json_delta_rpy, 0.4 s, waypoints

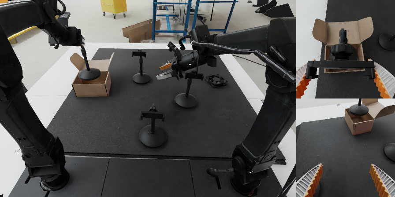R 356 -45 222, 19 84 -51, 97 -23 -2, 70. L 451 327 298, 74 0 -67, -1 -100 0, 73. Camera -207 -4 561, 76 2 -65, 2 -100 0

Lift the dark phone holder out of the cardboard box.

{"right": {"position": {"x": -0.2, "y": -0.3, "z": 0.3}, "rotation": {"roll": 0.1, "pitch": -0.1, "yaw": -0.1}, "grip": 0.77}, "left": {"position": {"x": 5.8, "y": -1.1, "z": 26.3}, "rotation": {"roll": 0.2, "pitch": -4.7, "yaw": -0.5}, "grip": 0.64}}
